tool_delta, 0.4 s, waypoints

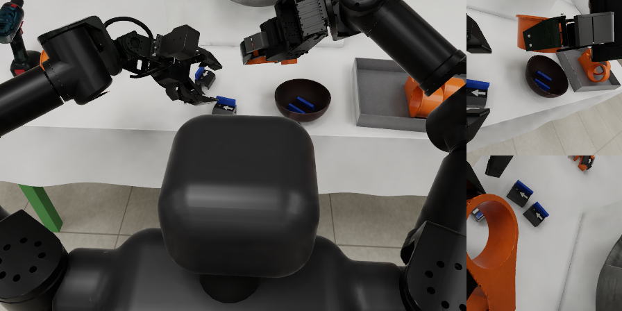R 48 534 782, -40 75 52, 90 20 39, 75. L -49 568 735, 76 58 29, -10 55 -83, 69. Camera 685, -1 74 68, 100 2 0

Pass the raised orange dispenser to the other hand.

R502493505501500503459 L526471484523499512501
